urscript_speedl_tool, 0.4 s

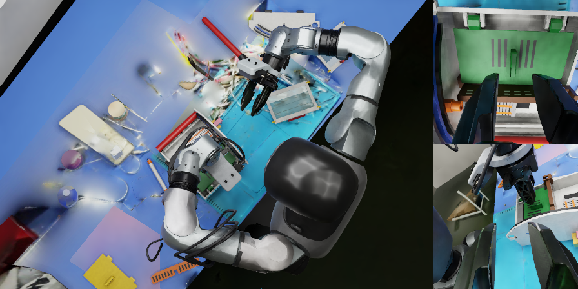R 74 1018 268, -45 32 -84, -67 51 55, 26. L -18 1118 153, 4 100 -5, -72 -1 -69, 29. Camera 1206, 0 98 18, 100 0 0

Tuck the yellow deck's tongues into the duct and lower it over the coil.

speedl(in_tool([0.000, 0.000, 0.000, 0.00, 0.00, 0.00]), a=5) # right
rq_move(175) # right
speedl(in_tool([0.001, 0.003, -0.067, 0.00, -0.01, 0.00]), a=5) # left
rq_move(164) # left
